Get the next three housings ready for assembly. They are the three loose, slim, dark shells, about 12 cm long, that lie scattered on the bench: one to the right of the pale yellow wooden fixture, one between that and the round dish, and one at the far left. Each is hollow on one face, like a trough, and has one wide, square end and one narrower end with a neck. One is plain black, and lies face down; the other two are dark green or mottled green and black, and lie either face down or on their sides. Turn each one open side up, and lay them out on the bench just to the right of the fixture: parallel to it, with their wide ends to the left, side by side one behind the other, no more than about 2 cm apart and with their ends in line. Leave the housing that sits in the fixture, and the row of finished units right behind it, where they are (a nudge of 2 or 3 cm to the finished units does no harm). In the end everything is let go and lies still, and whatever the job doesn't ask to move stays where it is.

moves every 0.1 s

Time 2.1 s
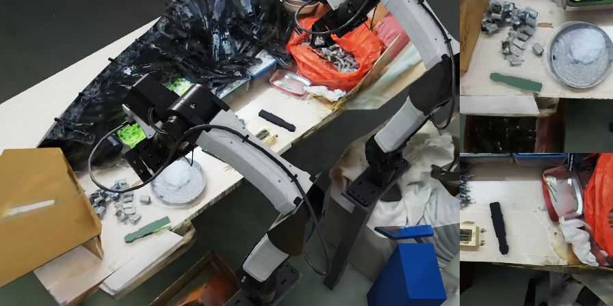C552 R558698494467589532572502570098 L462698398469589533572499569098

L503502503500500500460
L506504506500500500460
L517511518501498501466
L529516529502497502484
L542522537503495502492
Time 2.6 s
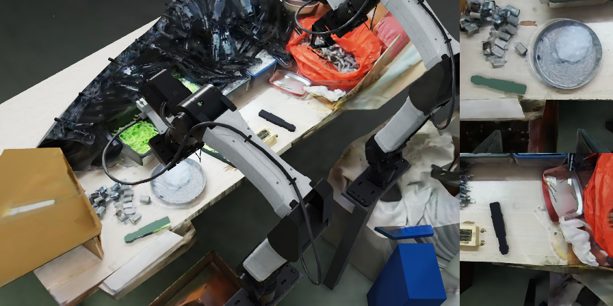C552 R558698494467589532572502570098 L467703404471590534574498567045

L545525540504491502500
L546528541504488502500
L544529541504486502500
L542529541504485502500
L540531544504484502500
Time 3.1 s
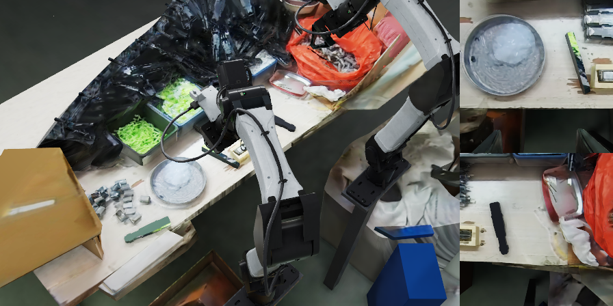C552 R558698494467589532572502570098 L492717427470588537573497568044

L540533545504485503500
L541533545504485503500
L541531545504486503500
L541531547505487503500
L542525552507488503500
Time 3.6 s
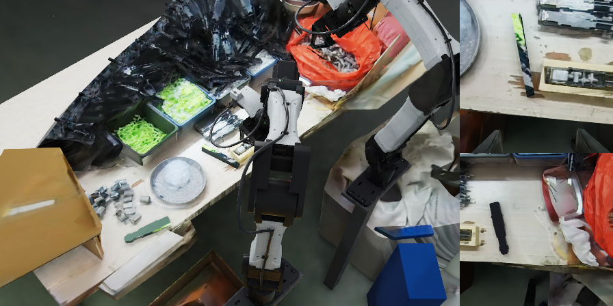C552 R558698494467589532572502570098 L512736446464588532566500575044

L544519556510489503500
L546517558511490503500
L547519558510491503500
L545519556509492503500
L544519554509492502500
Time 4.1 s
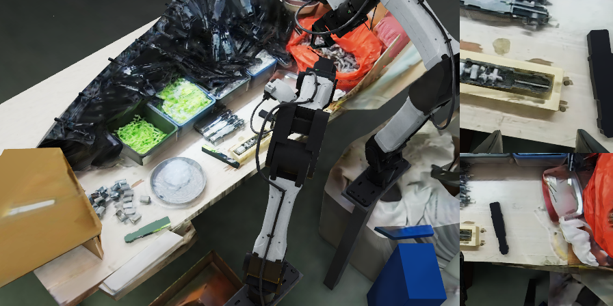C552 R558698494467589532572502570098 L532749468459585534560497580044

L536514544508493502500
L529510537507494502500
L518502525506496502500
L511497518506497502500
L505493510504498502500
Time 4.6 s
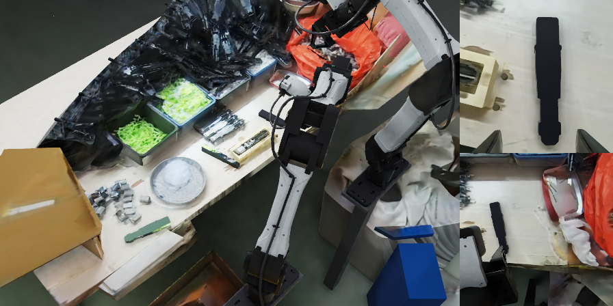C552 R558698494467589532572502570098 L542755478457583535555493583044

L504492507504499502500
L503494506503500502500
L503495505502500502500
L503495504
L503495505502501502500
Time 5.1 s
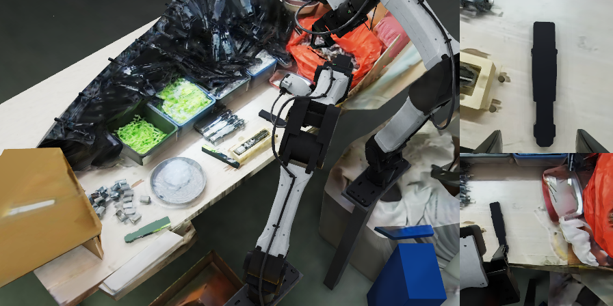C552 R558698494467589532572502570098 L542754479456582536554492584044

L503496504
L501498502
hold
hold
hold
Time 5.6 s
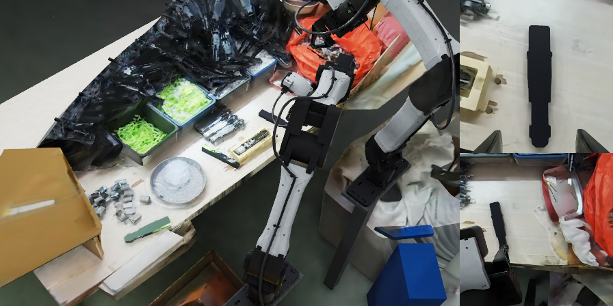C552 R558698494467589532572502570098 L542754480455581537555492583044

hold
L501514498499501501500
L501527495497501501500
L501540495497501501500
L500550492495501502500
L499546492495501502500
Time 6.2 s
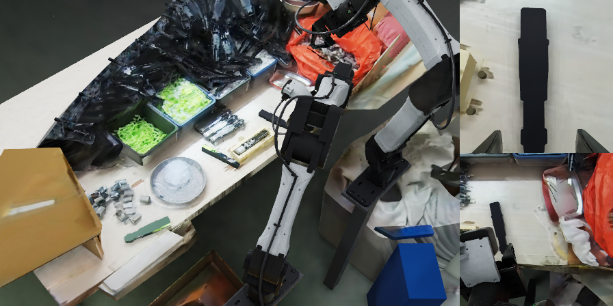C552 R558698494467589532572502570098 L543761481456581539555491583044

L499538491495501502500
L498524492497501501500
L498515492
L499509496
L501505500500501500500
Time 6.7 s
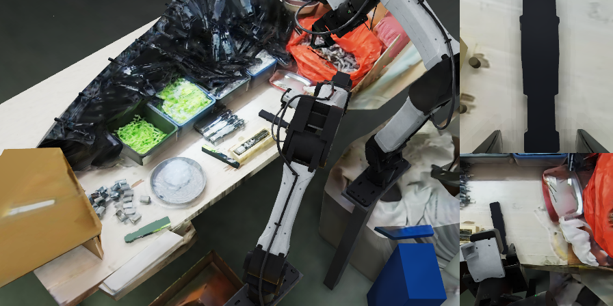C552 R558698494467589532572502570098 L543769480455581537556493583044

L501504501
L501503500
L500503499
L500503499
L500503499
L500503498
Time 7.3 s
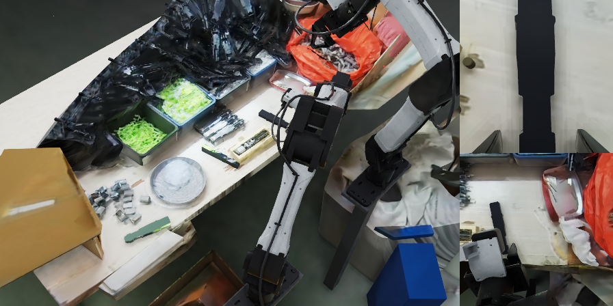C552 R558698494467589532572502570098 L544770481455581538556492582044

L500503498
L499503497
L499503497
L499503497
L499502498
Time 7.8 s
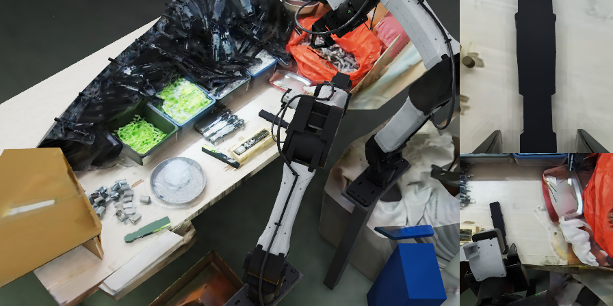C552 R558698494467589532572502570098 L544770481455581538557492582044

L500501498
L500501498
hold
hold
L500501499499499499466
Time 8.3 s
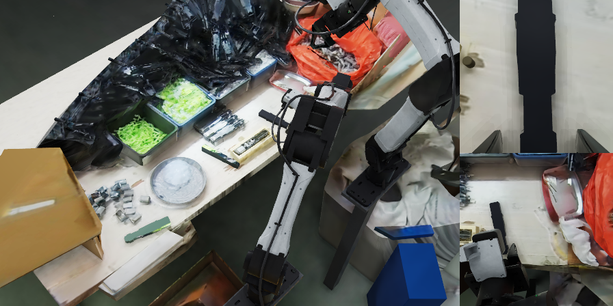C552 R558698494467589532572502570098 L544770481455581539557492582044

L500501499499499499466
L500500500499499499483
L501500501500499499492
L501500501500499498492
L501500501500499498492
R499501501499500501460 L502485504503500497490
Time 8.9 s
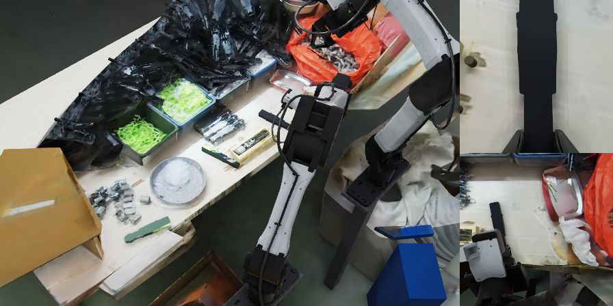C552 R558698494467589532572502570088 L544770480455581538557493582019

R498503501498500501460 L503471507507500496490
R493508503494500504467 L504459508509500495490
R488513505490500507485 L504447509511500494490
R482517507485499510493 L502444508511499495490
R478519507483499513500 L500446507509499497490
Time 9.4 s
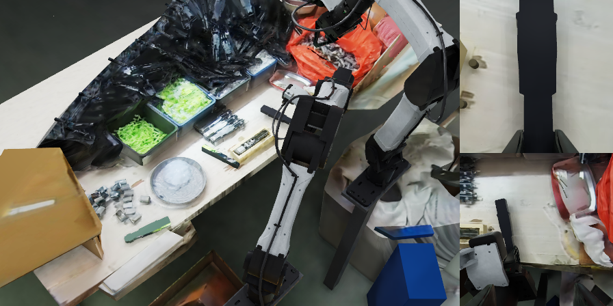C552 R556704497464591522572512569045 L545764480458581540556489582019

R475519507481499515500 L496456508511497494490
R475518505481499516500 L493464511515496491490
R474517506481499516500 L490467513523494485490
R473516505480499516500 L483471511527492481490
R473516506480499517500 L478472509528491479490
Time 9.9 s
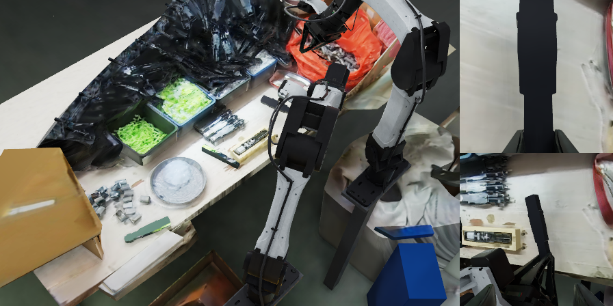C552 R549713500453588501569535564045 L545758484468577555550465579019

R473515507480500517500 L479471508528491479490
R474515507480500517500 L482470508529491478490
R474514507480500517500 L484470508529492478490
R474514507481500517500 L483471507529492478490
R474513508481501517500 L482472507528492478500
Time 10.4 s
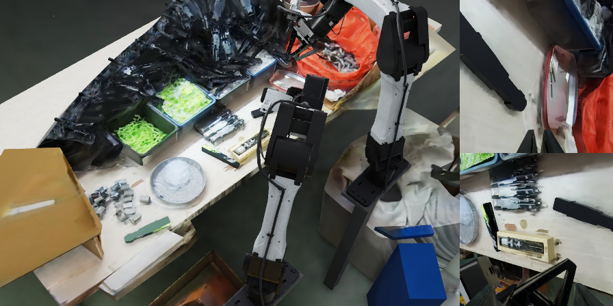C552 R540724503440576477561563549045 L539751491483553583522420556006

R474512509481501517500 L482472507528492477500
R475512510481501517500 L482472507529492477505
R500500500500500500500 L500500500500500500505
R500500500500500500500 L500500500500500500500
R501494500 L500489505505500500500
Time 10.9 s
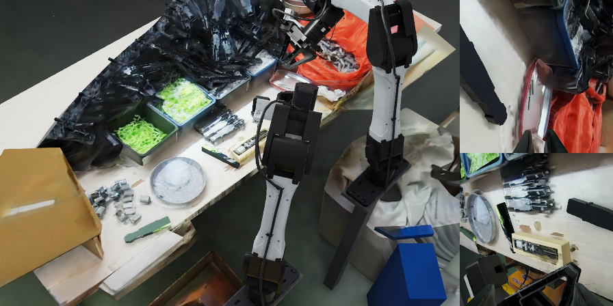C552 R536730504436569466558572538045 L536750492485541590506410543010

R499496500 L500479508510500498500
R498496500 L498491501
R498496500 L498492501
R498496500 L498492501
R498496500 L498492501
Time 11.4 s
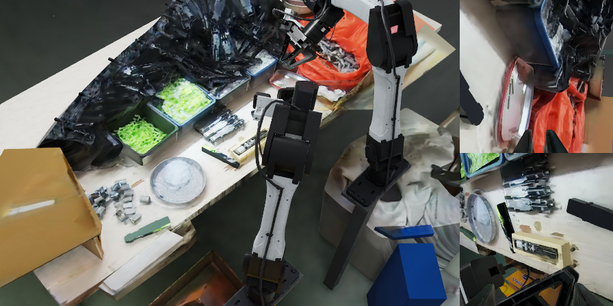C552 R536730504436569466558572538045 L536748494485537592505408538010

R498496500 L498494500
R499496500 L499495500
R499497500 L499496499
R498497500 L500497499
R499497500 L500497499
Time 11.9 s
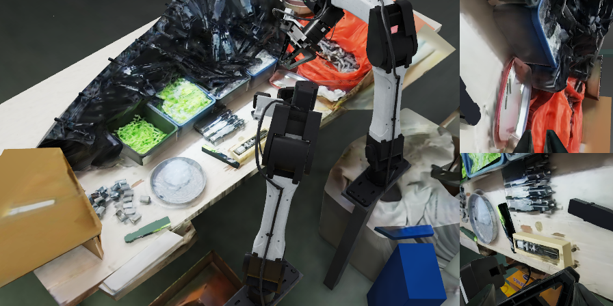C552 R536730504435568466557573538045 L536747494485537592505408538010

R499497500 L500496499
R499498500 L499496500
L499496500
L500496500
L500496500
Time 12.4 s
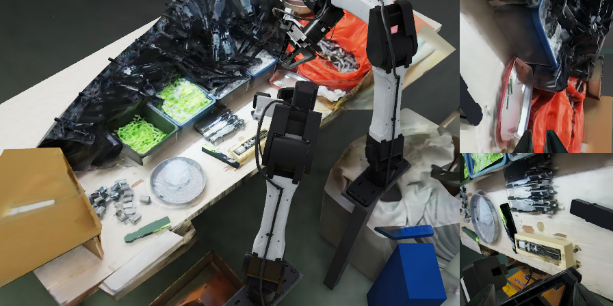C552 R536730504435568466557573537045 L536747493485537592505408538010

R500500500502498500500 L498495498501501499534
R500501500503496499500 L496495497501502499534
R499505499509488498500 L489494490502508496517
R499510500515480497500 L480493485503513494500
R498516499522471495500 L472493479504517492500
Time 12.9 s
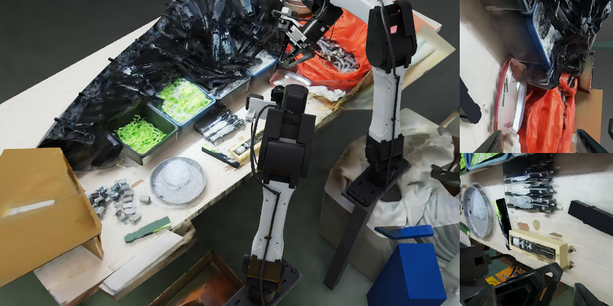C552 R535730503438571466552569550045 L530744489493533594503406534043

R498524500525465493500 L473492477504521490500
R500529500527462491500 L479494475504525490500
R502530501528461490500 L483494475504527489500
R503529502529460490500 L487493474504529489500
R503528504529460490500 L488493473504529489500
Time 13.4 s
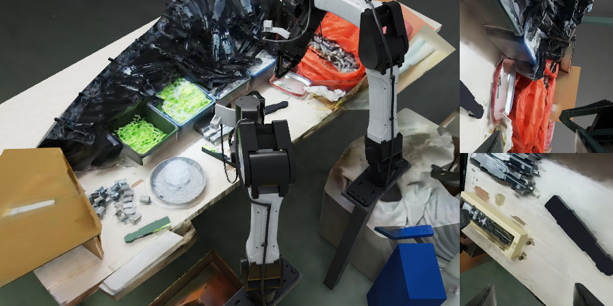C552 R533736500457584467528547584045 L516741481515527595498404527043

R503529504529459489500 L488491472505529489500
R505529503528460489500 L489491470505530489500
R507529500527461488500 L489491469505530489500
R509525500527462488500 L490492469505529489500
R509517501524468490500 L493496473503526490500
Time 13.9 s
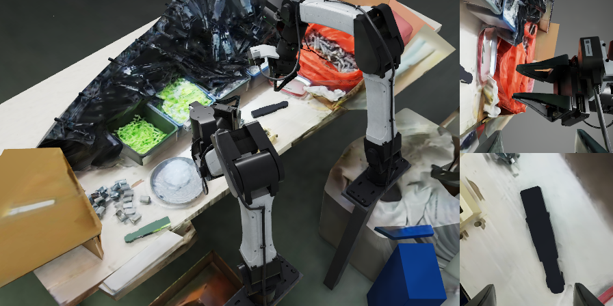C552 R531747500478596484480511597045 L504734469546513588493402518043

R509512502520473491500 L495501479501523490500
R510508503514482492500 L499503487500518492500
R509506503510488493500 L499501494499513493500
R508504503507493495500 L500501499499508495500
R506503502505496496500 L498502502499505496500
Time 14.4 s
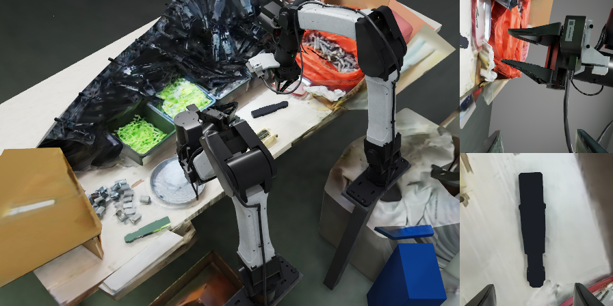C552 R532749500484599494462499592045 L504733463561508579490402517043

R506502501503497496500 L496504504498502497500
R505502501503498497500 L495506505497501497500
R504502501502498497500 L494506506497501497500
R504501500502499497500 L494506506497501497500
R502501500 L496505504498500498500
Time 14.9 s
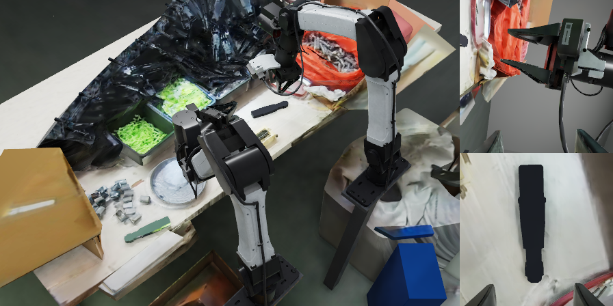C552 R532749500487599496460498592045 L503734464562507578489402518043

R502501500 L498503502
hold
hold
hold
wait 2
R489515493499500500500
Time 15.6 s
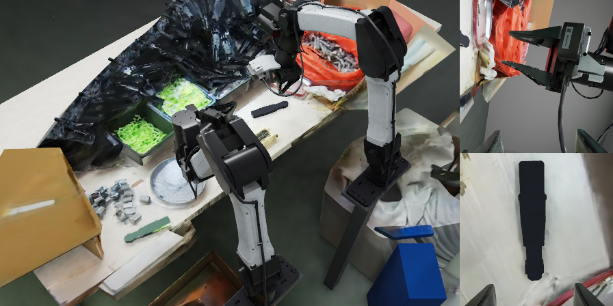C552 R533749500488599497460498591045 L503735465562507578488403519043

R477530486498499499500
R469544482
R468555481496501497500
R481555486495504496500
R491548491495504496500
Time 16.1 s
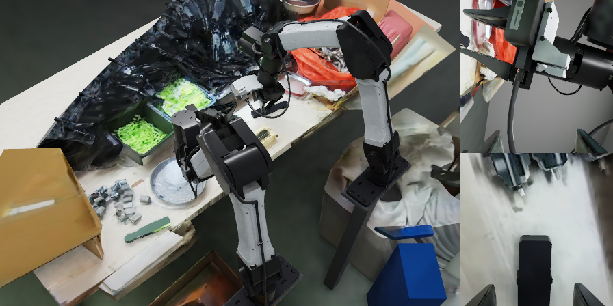C552 R521762495486599497455496589045 L503735465562507578488403519043

R498533496497504497500
R501525498497503497500
R500516499498503498500
R497512502498503498500
R498511502498502498500
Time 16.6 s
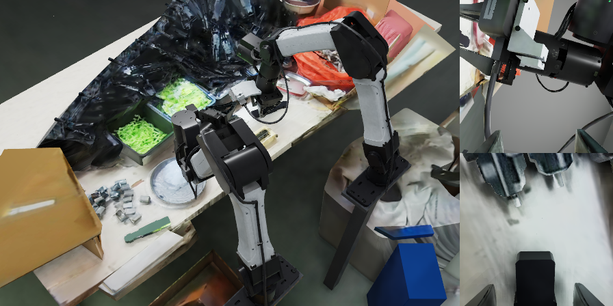C552 R520768495486599497457497590045 L503735465562507578488403519043

R498511501498502498500
R498510501
R498510502
R498510502
R498509501
R497507502
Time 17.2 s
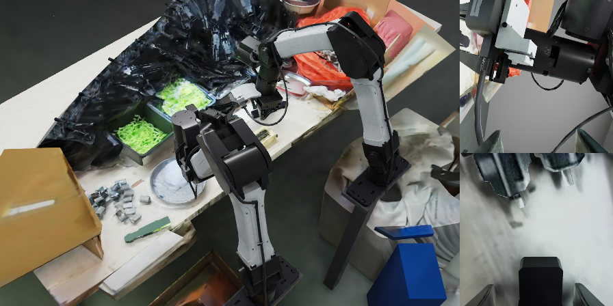C552 R521770494488599495458499591045 L503735465562507578488403519043

R496502503
R496498503
R497498502
R498499501
hold
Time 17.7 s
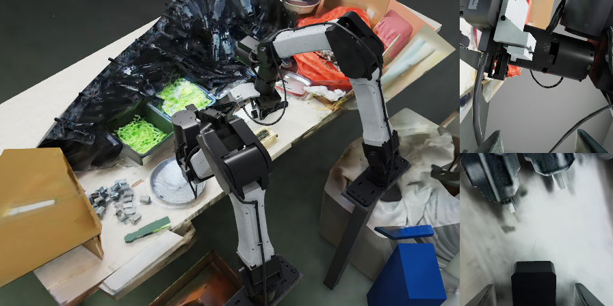C552 R520771495488599496459499591045 L503735465562507578488403519043

hold
hold
R500500500500500500466
R500500500500500500466
R500500500500500500484
R500500500500500500493
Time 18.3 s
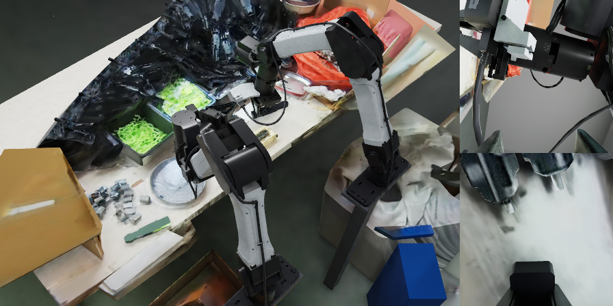C552 R520770495488599496459499591018 L503735465562507578488403519043

R500500500500500500493
R500500500500500500493
R497486502503500503490
R494472505506500507490
R494467505506500508490
R494462505507500509490
R500475501502500502490
